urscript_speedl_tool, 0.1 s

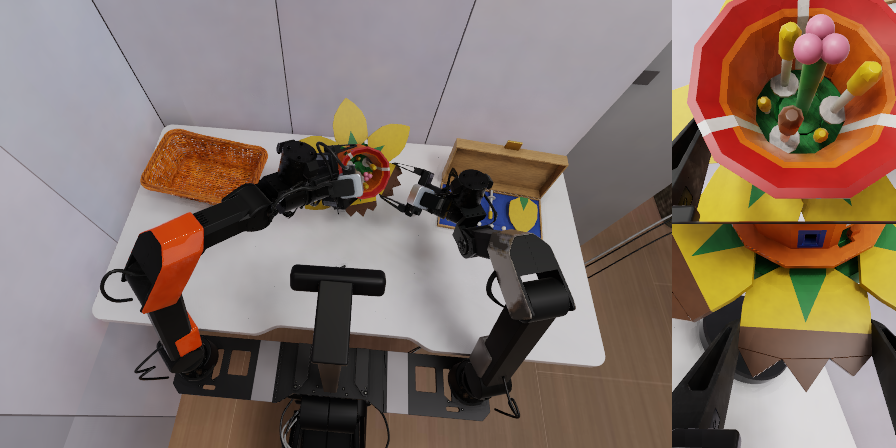R 135 714 484, -84 13 53, 36 -61 71, 74. L 49 641 458, 72 39 57, 17 71 -69, 96. Camera 889, 1 89 46, 100 -1 0

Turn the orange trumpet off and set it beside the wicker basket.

speedl(in_tool([0.000, 0.000, 0.000, 0.00, 0.00, 0.00]), a=5) # right
rq_move(96) # right
speedl(in_tool([0.000, 0.000, 0.000, 0.00, 0.00, 0.00]), a=5) # left
rq_move(10) # left
